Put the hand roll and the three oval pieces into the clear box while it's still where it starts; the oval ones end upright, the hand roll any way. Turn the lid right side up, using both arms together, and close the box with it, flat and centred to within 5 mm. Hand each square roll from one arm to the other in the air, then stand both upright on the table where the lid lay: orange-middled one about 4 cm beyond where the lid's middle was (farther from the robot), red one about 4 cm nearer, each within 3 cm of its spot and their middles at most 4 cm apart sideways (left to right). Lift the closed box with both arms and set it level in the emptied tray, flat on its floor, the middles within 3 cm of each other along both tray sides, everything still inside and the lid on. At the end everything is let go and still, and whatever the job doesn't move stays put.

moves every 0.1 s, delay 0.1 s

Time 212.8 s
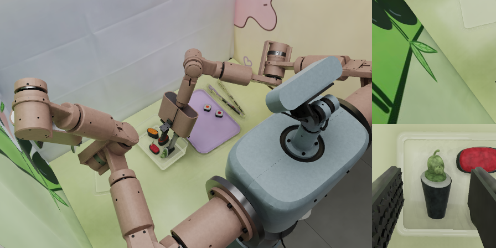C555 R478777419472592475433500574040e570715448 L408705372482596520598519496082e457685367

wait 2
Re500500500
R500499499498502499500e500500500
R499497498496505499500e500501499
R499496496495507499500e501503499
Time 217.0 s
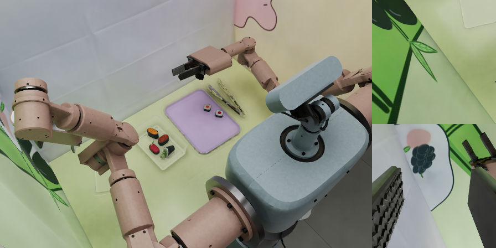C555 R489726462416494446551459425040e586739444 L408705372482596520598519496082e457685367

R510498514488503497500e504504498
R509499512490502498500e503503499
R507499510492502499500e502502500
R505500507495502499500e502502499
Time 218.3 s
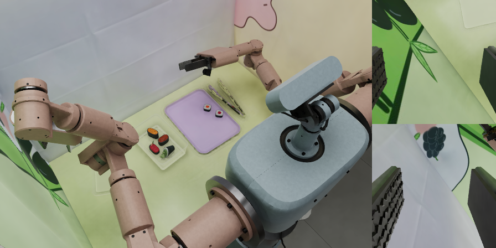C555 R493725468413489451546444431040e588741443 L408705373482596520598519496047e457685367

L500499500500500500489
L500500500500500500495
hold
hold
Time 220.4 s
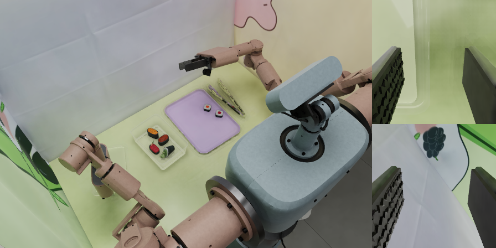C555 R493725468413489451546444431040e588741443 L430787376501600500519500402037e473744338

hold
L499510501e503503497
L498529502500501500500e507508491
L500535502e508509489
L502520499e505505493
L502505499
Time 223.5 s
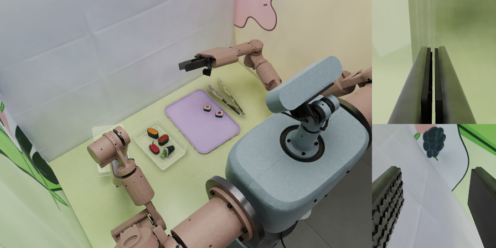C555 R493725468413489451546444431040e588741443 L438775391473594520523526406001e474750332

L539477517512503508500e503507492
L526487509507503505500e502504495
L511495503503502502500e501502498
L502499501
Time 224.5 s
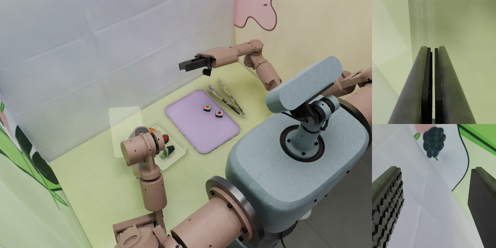C555 R493725468413489451546444431040e588741443 L450765403463586536516544412001e473749333

L531435590523510516500e477469539
L537435585522510516500e477463540
L534445567518509514500e480464535
L523465541511506510500e487475522
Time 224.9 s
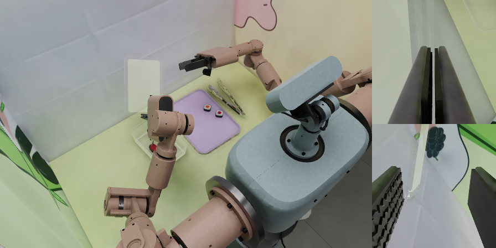C555 R493725468413489451546444431040e588741443 L464741436454562564494570429001e466739345

L510485517505503505500e495489509
L502496504
hold
hold
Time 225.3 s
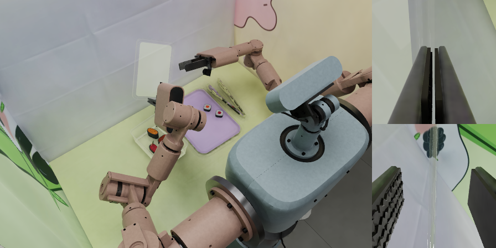C555 R493725468413489451546444431040e587740442 L466737440453557568489572432001e464734349

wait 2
R488499493e494498496
R466496481e483495488
R461495477e480493485
R479495486e488495492
R495498496
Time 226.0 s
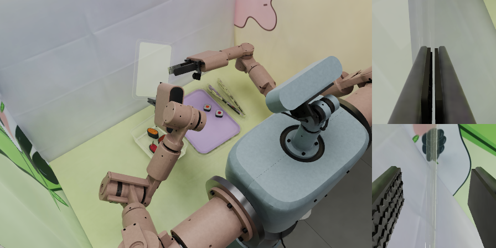C555 R482724461414489451546443432040e583740439 L466737440453557568489572432001e464734349

hold
hold
hold
R500500500500500500466
R500500500500500500466
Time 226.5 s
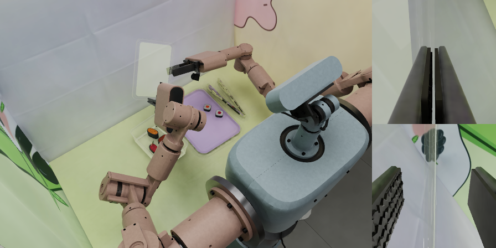C555 R482724461414489451546443432019e583739439 L466737440453557568489572432001e464734349

R500500500500500500487
hold
hold
hold
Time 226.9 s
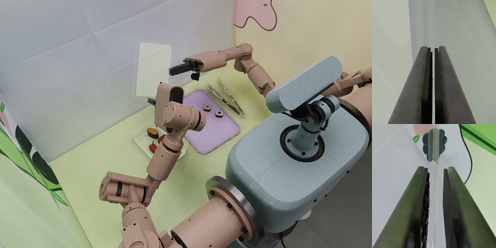C555 R482724461413489451546443432007e583739439 L466737440453557568490572432001e463736347

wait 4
R500500500507501504500 L498502504507501504500
R500500500514502508500 L495505508514502508500
R500500500517502509500 L494508508516502510500
R500500500516502509500 L494508508516502510500
R500500500510501506500 L496506505509502506500
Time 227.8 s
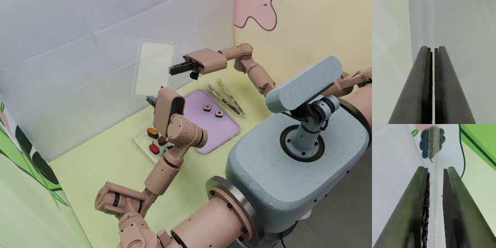C555 R482723462413488452549466420007e583740439 L464739444449534579478584450001e459742340

R499501500508501505500 L495505504508502506500
R500500500511502506500 L495503506511502507500
R500500500511501505500 L496504506510501506500e504518476
R500500500509501505500 L496503506509501506500e510519477
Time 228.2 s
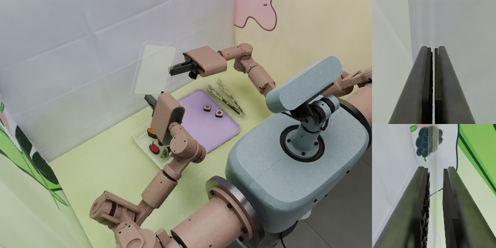C555 R482723462413488451550482415007e584740440 L462740447449518584470588463000e456747332

R500501500509501505500 L496505505509501506500
R500500500509501505500 L497503505508501505500
R500500500507501504500 L497502504507501505500e510512483
R500500500507501504500e506502502 L497501504507501505500e515514481
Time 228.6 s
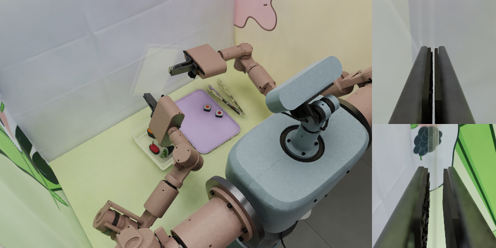C555 R482723462414488451550496413007e584740440 L461740449450504586463589475000e458752325

R500500500506501503500e506502503 L498504503506501504500
R500501500506501503500 L498502503505501504500
R500500500505501503500 L498500503505501504500e512507490
R500500500505501503500 L498500503504501503500e517509488
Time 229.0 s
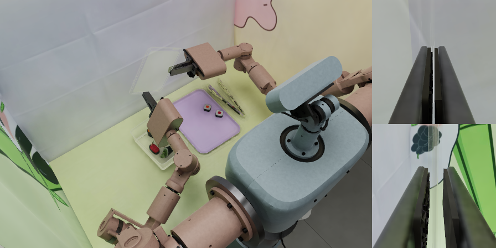C555 R482723461414488451548507413007e585740441 L460740451451493587458589484000e462755321

R500500500504500502500 L499504502503500502500
R500500500503500502500 L499502502503500502500
R500501500503501502500 L499500502503500502500
R500500500503501502500 L499500502503500502500e511504494
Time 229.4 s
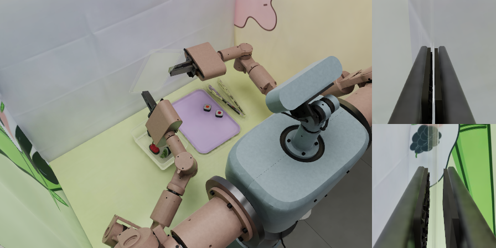C555 R482724461414488451548512413007e586740441 L459740451452488587455589488001e466757318

R500500500503500502500 L499500502503500502500e514505493
R500500500503500501500 L499501501502500502500
R500500501503500501500 L499501502502501502500
R500500500503501502500 L499500502503501502500
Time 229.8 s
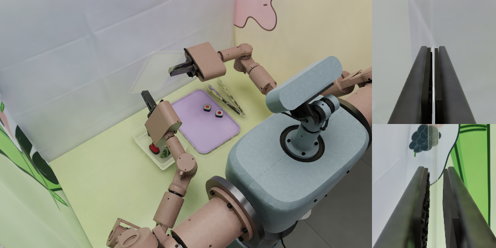C555 R482724461414488451547517413007e586741441 L459740452453483587454588492001e469758317

R500499500504501502500 L499500502503500502500e510502497
R500499500504500502500 L499499502503500503500e513503497
R500500501503500502500 L499501502503500502500
R500500501503501502500 L499501502503500502500
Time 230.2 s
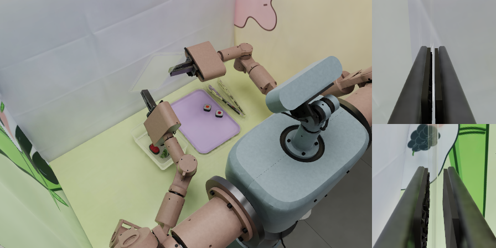C555 R482724461414489451546523414007e586741441 L458740453454477586451587497001e470759317

R500500500503501502500 L499500502503500502500
hold
Le505501498
Le506502497
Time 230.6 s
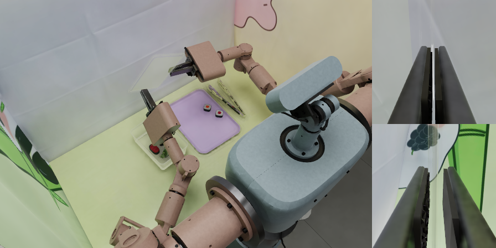C555 R482724461414488451545526415007e586741441 L458740453455474585449586500001e470758317

hold
hold
hold
L500499500500500500540
L500498500500500500540
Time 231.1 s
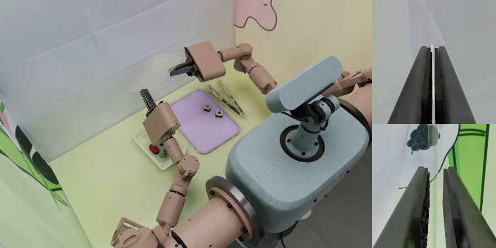C555 R482724461414488451545526415007e586741441 L458740453455474585449586499019e471759317

L501498500500500500540
L500500500500500500540
L500500500500500500529
L500499500500500500510
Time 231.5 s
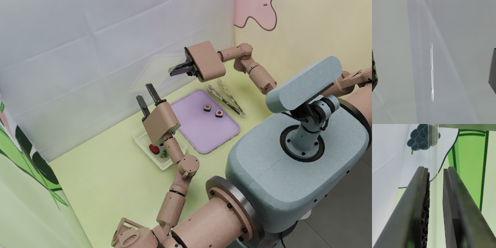C555 R482724461414488451545526415007e586741441 L458740453454474585449586499080e471759317

hold
hold
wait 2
L499501497500501499500e502502495
L496503489501501495500e510506485
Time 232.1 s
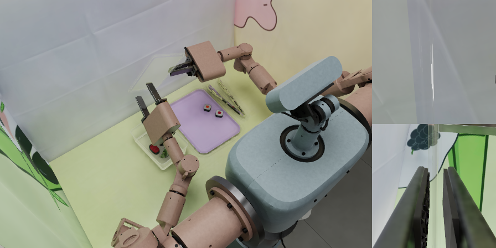C555 R482724461414488451545526415007e586741441 L459739453455474586450586499081e473760315

L489506478501499491500e521511472
L478509467501498489500e530512461
L466512456502496489500e535511453
L456516445501493491500e537508449
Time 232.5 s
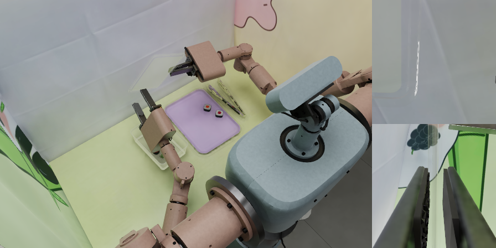C555 R482724461414488451545526415007e586741441 L451741441450478584462592501081e483763302

L452519440498492494500e536503449
L454520440496492497500e532499453
L462517448496494499500e525497463
L477512466497496500500e516497476
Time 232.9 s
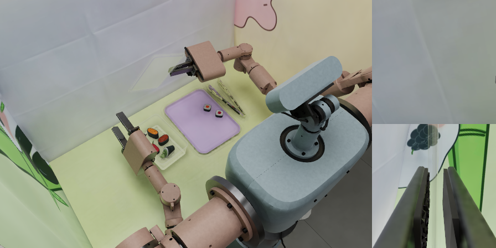C555 R482724461414488451545526415007e586741441 L433747419441484579467594495081e494764286

L490506485e507499490
L498502497
hold
hold
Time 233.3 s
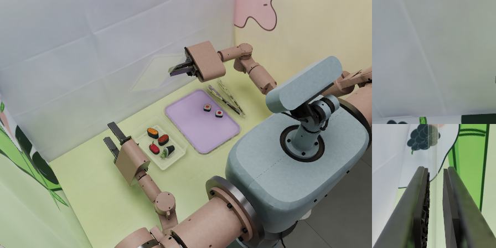C555 R482724461413488451545526414007e586741440 L430749415439485578467594493081e497763282

hold
R499501499e500500500
R499505497504500500500e500501498
R498511495508501502500e501504495
R497517492511502503500e502507490
R496521489514503503500e503509487
R496525486518503503500e503511484
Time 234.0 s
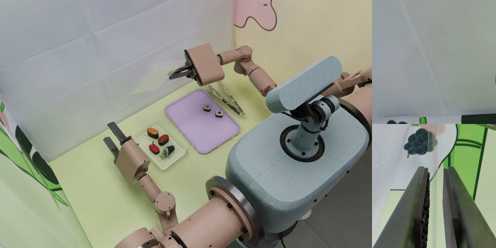C555 R481730459412493452541542419007e587743437 L430749415439485578467594493081e497763282

R497528485520503504500e504511482
R497530484522503505500e504512481
R497532483523502505500e505512480
R497532482524501505500e505511479
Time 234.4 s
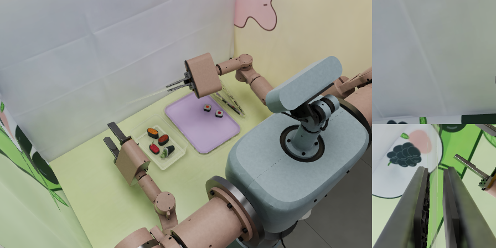C555 R479742453411501455533570436007e588747430 L430749415439485578467594493081e497763282

R498532481525501505500e505511477
R499530481526501505500e506511476
R500529482525501505500e507510476
R501527483524500505500e506509477
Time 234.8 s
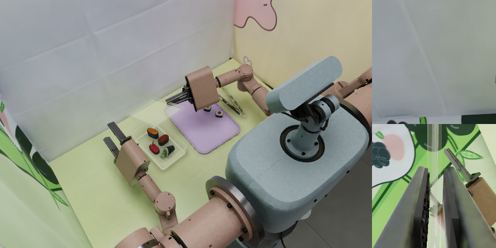C555 R478754446409511459525591468007e591751421 L430749415439485578467594493081e497763282

R502526485523499504500e505507479
R502523486522499503500e505506481
R501519488519499503500e505505482
R501516489516499503500e504504484
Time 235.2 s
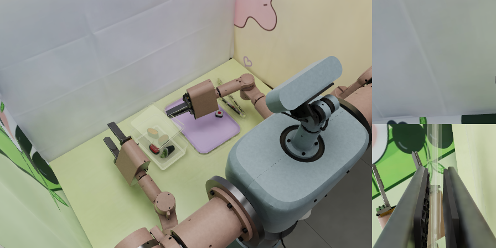C555 R479763440409518462520598500007e593754414 L430749415439485578467594493081e497763282

R502513492513499502500e504503487
R502509494510499501500e503503491
R501505496506500501500e502502494
R500502498e501501497
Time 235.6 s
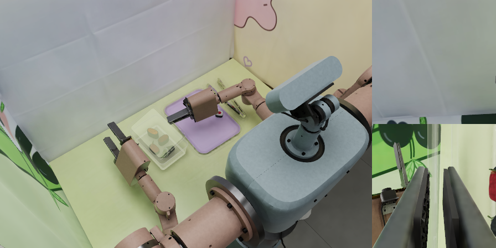C555 R480767438409522465517597515007e594755410 L430749415439485578467594493081e497763282

hold
hold
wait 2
L498500499501500499500e498500500
L492497499502498498500e496501503
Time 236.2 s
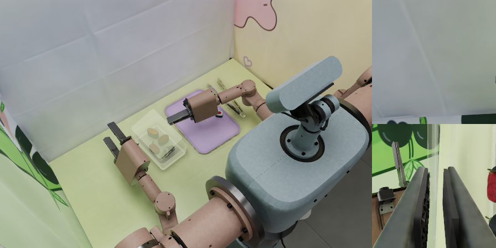C555 R480767438409522465517597515007e594755409 L430749415439485578468594493081e496764283

L484494498503495497500e494501508
L476491497505493494500e492501513
L469489496507491492500e490501517
L463489495508490490500e487501521
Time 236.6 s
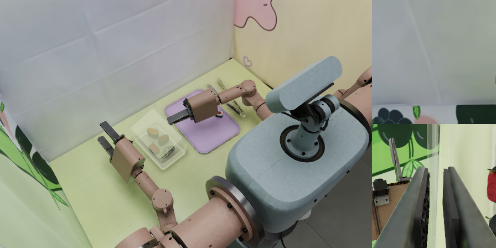C555 R480767438409522465517597515007e594755409 L421746413431484571475597497081e493764287

L460490495508489489500e485500524
L458493495509488486500e483499527
L459496495509487483500e481498530
L462500497508488481500e479496533
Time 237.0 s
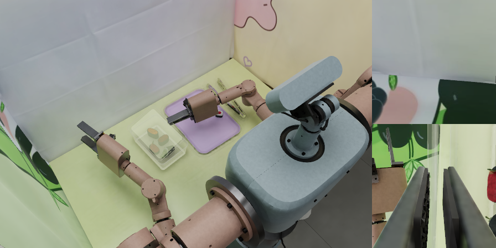C555 R480767438409522465517597515007e594755409 L404744410417492556495600506081e487763297

L467505501508489479500e478494534
L474508505507490478500e477491536
L483511510506493476500e477489537
L493513516505495474500e476486537
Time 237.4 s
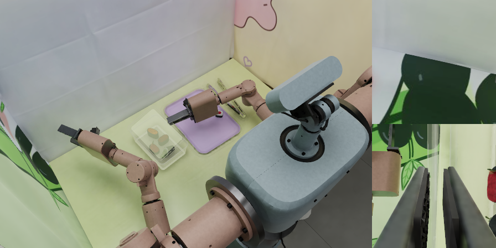C555 R480767438409522465517597515007e594755409 L393748411412516544525595516081e478760311

L503512521503498473500e476483539
L515509527502501474500e476480539
L527505530501504474500e477478537
L539500531499508474500e477475537
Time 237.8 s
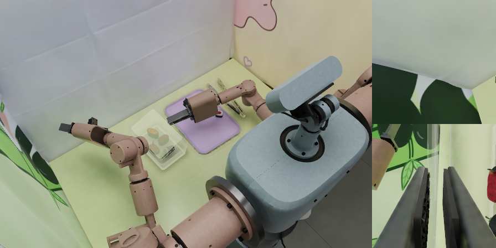C555 R480767438409522465517597515007e594755409 L399754421424548544560578517081e469753326

L549493530497511475500e478472536
L556486527496514477500e479470535
L561479522495517480500e481469532
L564474514494519482500e482468529
